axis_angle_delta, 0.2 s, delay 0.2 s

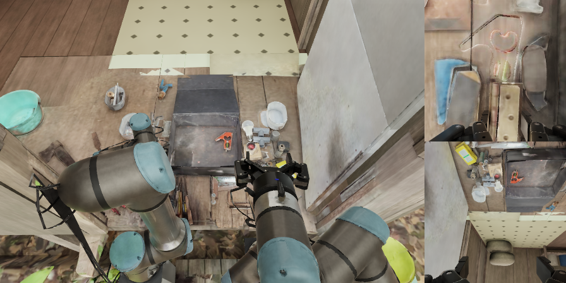R 146 -164 566, 86 -10 -50, 9 100 -5, 87. L 428 235 22, 0 0 -100, 2 -100 0, 44. Camera -145 -39 1086, 54 1 -84, 0 -100 -1

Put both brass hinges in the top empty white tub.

left position: 0.0 0.0 -0.5; rotation: 0.00 -0.01 -1.00 1.5; gripper: 5.9
